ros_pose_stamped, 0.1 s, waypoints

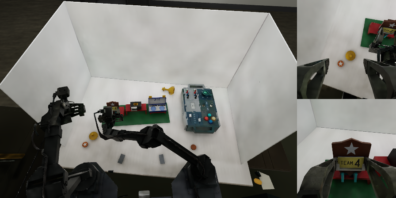R 428 192 115, 96 -1 -29, 0 -100 1, 55. L 281 348 305, 37 9 -93, 20 -98 -1, 65. Camera -167 -8 1059, 57 -4 -82, -6 -100 1
right_pose: {position: {x: 0.4277, y: 0.1922, z: 0.1155}, orientation: {x: 0.804, y: 0.001, z: 0.594, w: 0.005}}
right_gripper: {position: 0.0553}
left_pose: {position: {x: 0.2814, y: 0.3480, z: 0.3053}, orientation: {x: -0.977, y: -0.095, z: -0.190, w: 0.026}}
left_gripper: {position: 0.0652}

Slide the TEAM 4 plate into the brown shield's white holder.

right_pose: {position: {x: 0.4283, y: 0.1914, z: 0.1155}, orientation: {x: 0.804, y: 0.002, z: 0.594, w: 0.005}}
right_gripper: {position: 0.0664}
left_pose: {position: {x: 0.2819, y: 0.3475, z: 0.3053}, orientation: {x: -0.977, y: -0.094, z: -0.190, w: 0.025}}
left_gripper: {position: 0.0656}
